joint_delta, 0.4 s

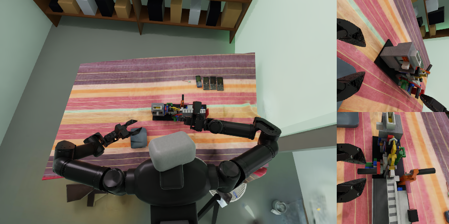R joints 113 -117 -84 -133 -129 -1 -53, 362 -100 148, 36 30 -88, -6 -94 -34, 32. L joints 102 106 38 -98 55 -35 -5, 353 225 85, 48 -73 -49, -83 -56 1, 57. Camera 66 0 1286, 30 0 -96, -5 -100 -2

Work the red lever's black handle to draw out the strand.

R506488504513508496504501 L500500500500500500500501
